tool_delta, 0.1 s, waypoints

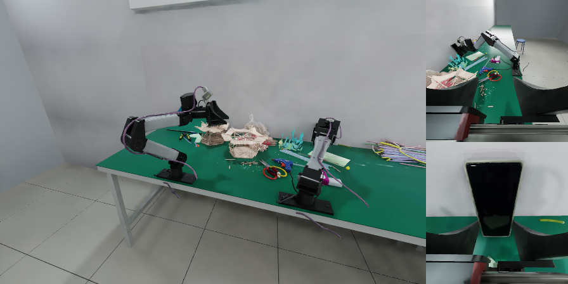R 771 507 1210, 33 15 93, 94 2 -33, 79. L 61 260 875, 98 -8 -20, -20 0 -98, 87. Camera 563, 0 40 92, 100 0 0

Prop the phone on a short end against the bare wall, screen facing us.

R484496502500496499508 L500499500500500500501
